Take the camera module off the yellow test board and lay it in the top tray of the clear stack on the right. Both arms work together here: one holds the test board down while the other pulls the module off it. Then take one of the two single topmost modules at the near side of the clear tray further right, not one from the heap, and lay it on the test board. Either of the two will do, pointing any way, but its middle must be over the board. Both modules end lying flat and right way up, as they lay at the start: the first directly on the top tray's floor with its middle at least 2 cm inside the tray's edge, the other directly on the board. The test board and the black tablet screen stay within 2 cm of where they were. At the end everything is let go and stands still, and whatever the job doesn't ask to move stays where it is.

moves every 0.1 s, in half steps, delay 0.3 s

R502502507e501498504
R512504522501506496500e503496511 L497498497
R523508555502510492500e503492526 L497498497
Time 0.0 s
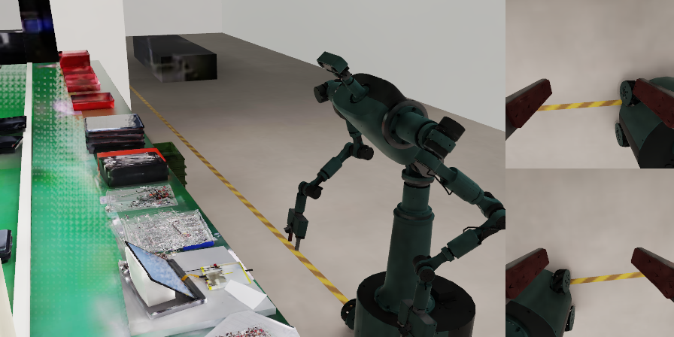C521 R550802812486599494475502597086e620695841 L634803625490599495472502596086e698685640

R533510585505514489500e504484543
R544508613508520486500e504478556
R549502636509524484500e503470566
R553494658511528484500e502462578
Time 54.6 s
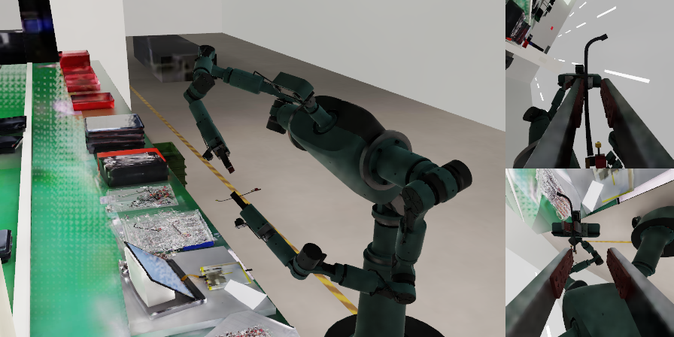C521 R485642632545563436520562576034e460576747 L488653609438450561476439425016e604703567

R492498516e510492511
R493500514
R494500513
R495500511
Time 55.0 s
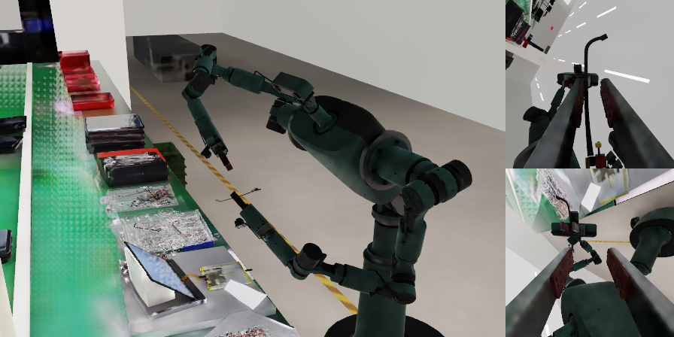C521 R484641635545563436520562576034e462576750 L488653609438450561476439425016e604703567

R496500509
R496500509
R496498509
R497498507
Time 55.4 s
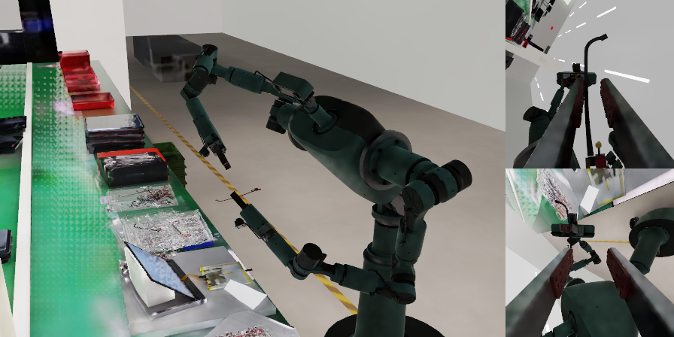C521 R482641638545563436520562576034e463576753 L488653609438450561476439425015e604703567

R497500505
R497500505
R497500505
R497500505
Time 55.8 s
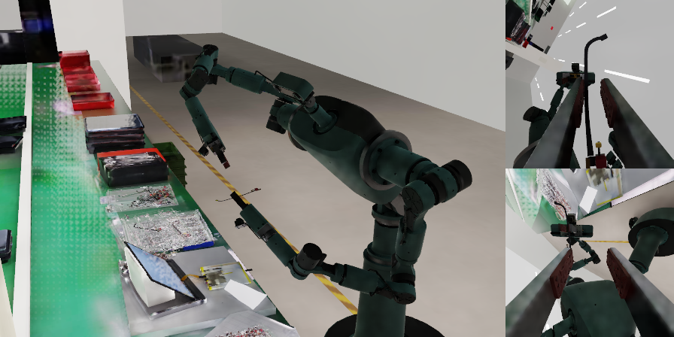C521 R481641640545563436520562576034e463577755 L488653609438450561476439425015e604703567

R498500504
R496500503
R498500504
R498500504
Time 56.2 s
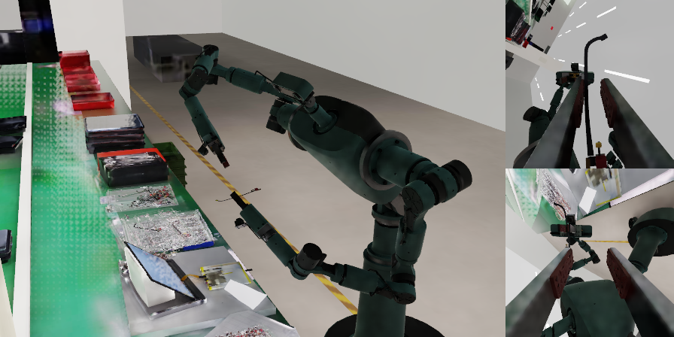C521 R481641641545563436520562576034e464577756 L488653609438450561476439425015e604703567

R497502505
R498500504
R498500504
R498500504
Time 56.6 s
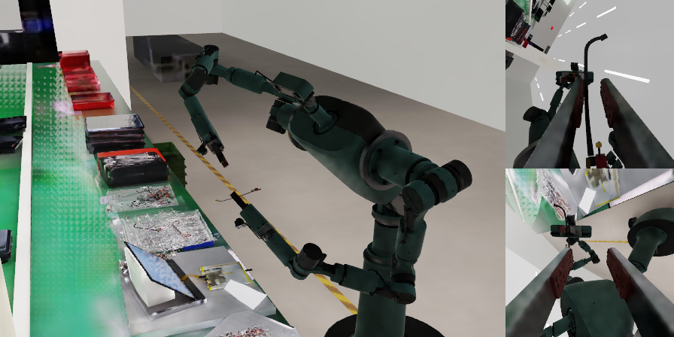C521 R480641642545563436520562576034e464577757 L488653609438450561476439425015e604703567

R498500504
R498500504
hold
hold
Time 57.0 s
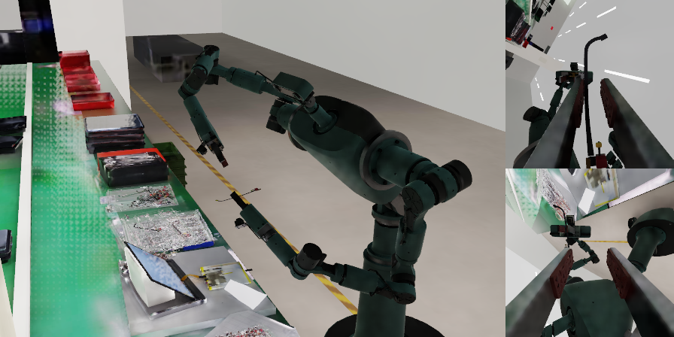C521 R480641643545563436520562576034e464577757 L488653609438450561476439425015e604703567

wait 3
L500502504498502499500e499500497
L503502517492504503500e495500497
L507504532483504507500e487500498
L510510547477508511500e481498498
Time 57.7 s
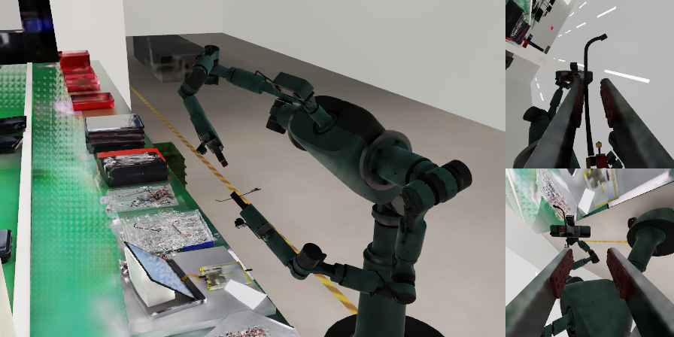C521 R480641644545563436520562576034e464577758 L488653609438450561476438425015e604703567

L513516560471512515500e473498496
L513524569463512518500e469496496
L516532572455514520500e465496494
L520544574452516521500e461494494
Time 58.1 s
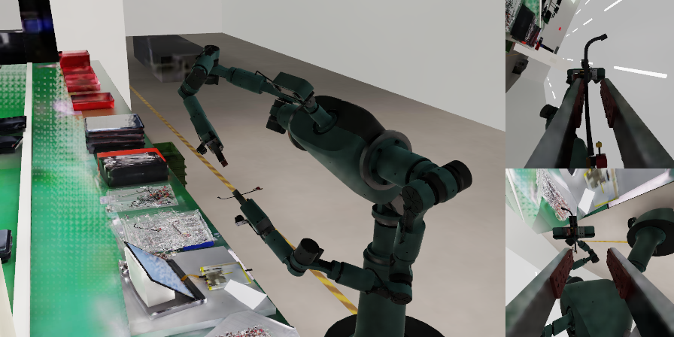C521 R479641644545563436520562576034e464577758 L489654617444456570476427436015e601703566

L517556570447516523500e459492493
L514566562442516523500e454490493
L511576550440516524500e453488495
L506586534435516524500e452486494
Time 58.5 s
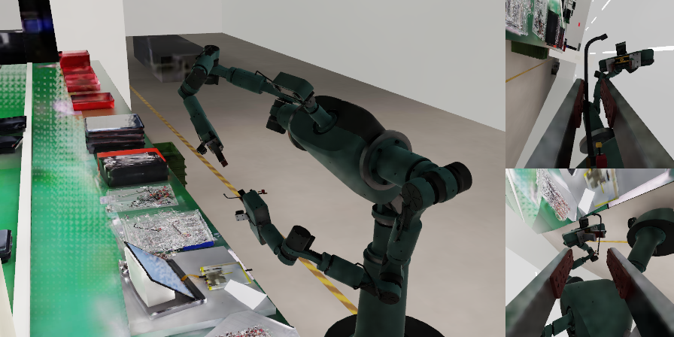C521 R479641644545563436520562576034e464577758 L493663633459477588484407468015e593702565

L498588517432514525500e450484494
L490586497432514525500e451482496
L482584478431512522500e451480496
L473572460432506521500e453478495
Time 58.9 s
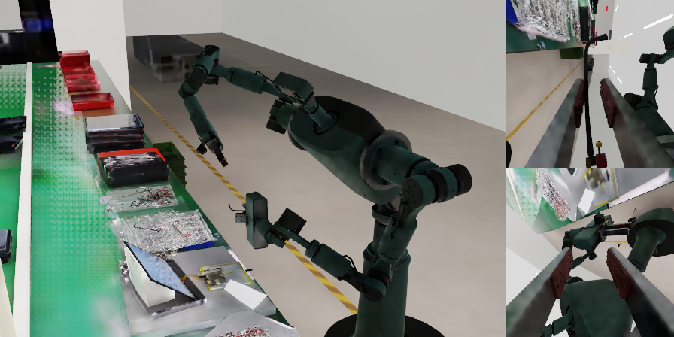C521 R479641644545563436520562576034e464577758 L495681643471516595501401517015e583699564

L465562443434504521500e456478494
L460548432437502521500e457476497
L457530424439498520500e459476498
L459514420442496519500e461476497
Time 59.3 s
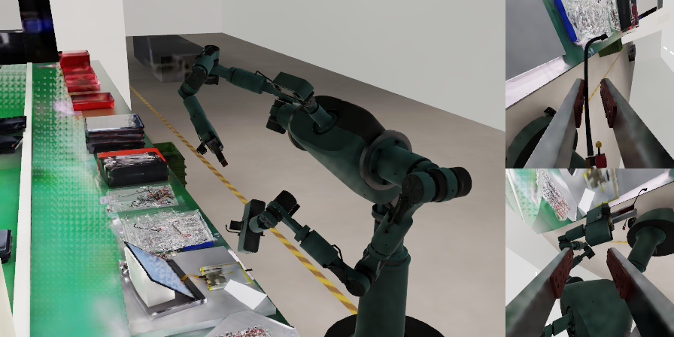C521 R479641644545563436520562576034e464577758 L491698637472557577519425563015e572695563

L461502419448494515500e465476499
L463492424454494513500e469478500
L469484432460494514500e473480500
L473480440468492511500e479484499
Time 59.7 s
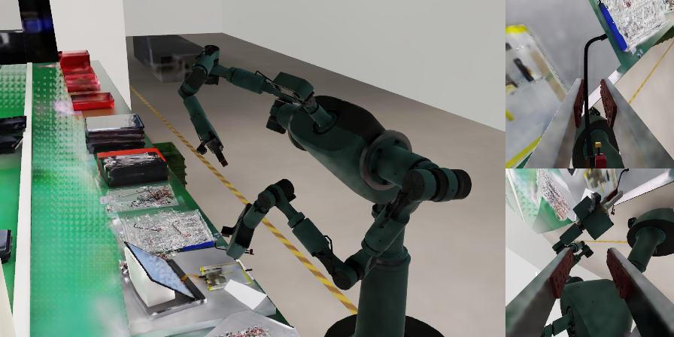C521 R479641644545563436520562576034e464577758 L482705620462581545526463589015e564690562

L481482453474492508500e482486500
L487482467481496507500e487490500
L492490480489498504500e494494499
L497498492e497498501
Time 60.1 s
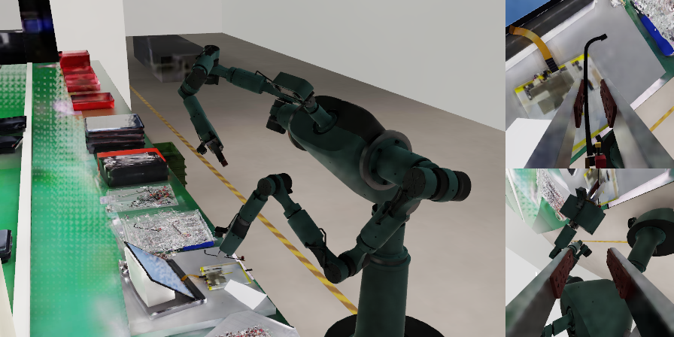C521 R479641644545563436520562576034e464577758 L476701606453586518523492597015e559686562

hold
hold
hold
hold
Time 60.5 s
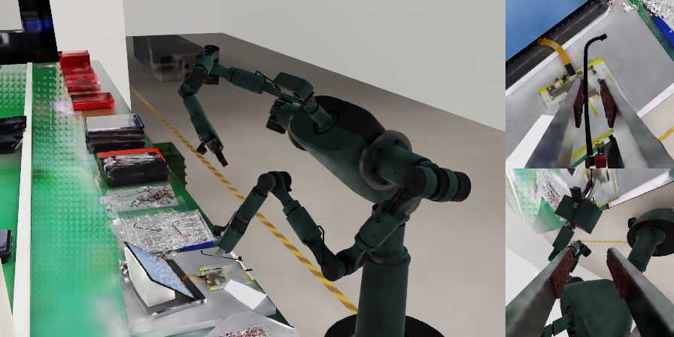C521 R479641644545563436520562576034e464577758 L475700602450586511522499598015e558685562

L499524502e511510496
L501568503e530528488
L505578503e534530485
L506540501e517516493
L502508501
hold
